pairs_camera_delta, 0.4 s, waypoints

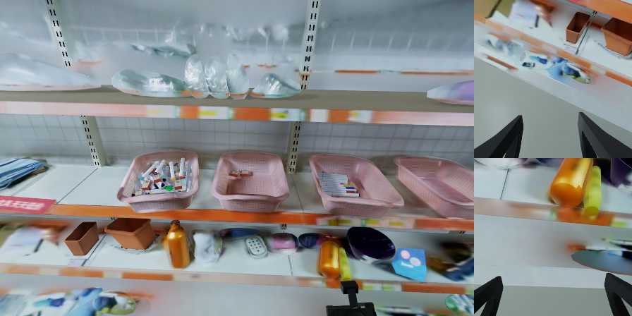R 339 475 740, 9 19 98, 99 -10 -7, 90. L -635 196 484, -30 34 89, 91 -17 37, 48. Base. Head 0 27. Camera 554, 2 -89 -46

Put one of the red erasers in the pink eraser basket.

R: position x=+0 y=+0 z=+0 grip=-1 | L: position x=+0 y=+0 z=+0 rotation rx=+0.0 ry=-0.1 rz=+0.0 grip=-1 | base forward=+11 left=-17 turn_left=-1.1
